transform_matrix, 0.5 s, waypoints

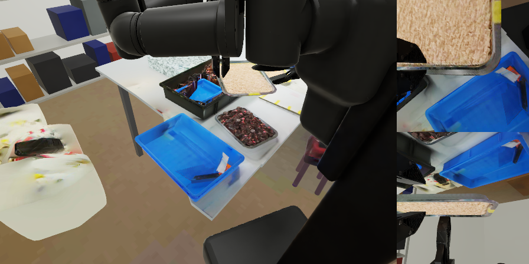R 312 -31 274, 20 94 -28, 6 27 96, 43. L 350 147 283, -2 -6 -100, 21 98 -6, 12. Camera -314 452 657, 70 -23 -67, -32 -95 0
right matrix: -0.977 0.063 0.202 0.312 0.211 0.270 0.939 -0.031 0.005 0.961 -0.278 0.274; gripper: 0.043
left matrix: -0.978 0.207 -0.018 0.350 0.208 0.976 -0.062 0.147 0.005 -0.064 -0.998 0.283; gripper: 0.012

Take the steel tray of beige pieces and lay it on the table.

right matrix: -0.979 0.057 0.196 0.319 0.204 0.261 0.943 -0.004 0.003 0.964 -0.267 0.266; gripper: 0.044
left matrix: -0.978 0.207 -0.017 0.350 0.208 0.976 -0.061 0.147 0.004 -0.063 -0.998 0.283; gripper: 0.000
